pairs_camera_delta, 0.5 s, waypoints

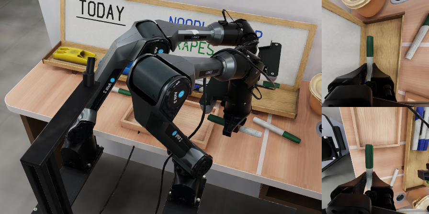R 192 48 934, 6 63 78, 43 -72 55, 16. L 286 -80 1094, 34 47 81, -23 88 -42, 15. Camera 765, 0 -73 -68

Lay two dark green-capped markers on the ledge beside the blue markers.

R: position x=+0 y=+1 z=+0 rotation rx=-0.4 ry=+0.1 rz=-0.2 grip=-16 | L: position x=+20 y=-7 z=-5 rotation rx=+1.5 ry=+2.7 rz=+2.4 grip=-15
